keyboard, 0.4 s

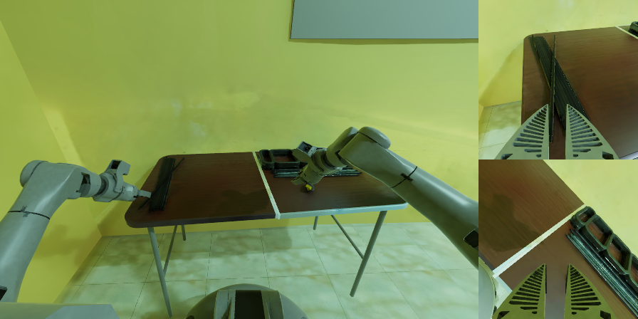R 239 434 673, -14 72 68, 63 -46 62, 38. L -397 498 646, 11 69 72, 99 0 -15, 28. Base. Camera 566, 0 46 89, 100 0 0

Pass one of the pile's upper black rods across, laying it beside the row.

L> z2 B 19 -2 0.0
